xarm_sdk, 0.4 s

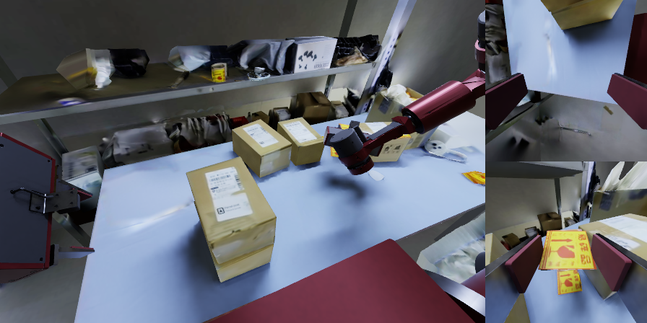R 552 -615 132, 74 -63 -24, -65 -76 -3, 52. L 367 157 249, 30 -25 -92, -95 -1 -31, 92. Base. Head -22 42. Camera 90 -22 556, 69 -27 -67, -37 -93 0
right.set_servo_cartesian([551.7, -614.5, 131.9, -173.3, -75.9, -47.2])
right.set_gripper_position(484)
left.set_servo_cartesian([367.0, 156.6, 248.9, -161.4, -13.9, -94.2])
left.set_gripper_position(848)
base.move(0.0, 0.0, 0.0)
head.move(-21.9, 42.1)

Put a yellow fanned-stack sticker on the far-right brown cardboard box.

right.set_servo_cartesian([555.8, -607.5, 130.0, -174.8, -74.9, -44.5])
right.set_gripper_position(444)
left.set_servo_cartesian([367.0, 156.6, 248.9, -161.5, -13.8, -94.2])
left.set_gripper_position(846)
head.move(-21.8, 42.0)
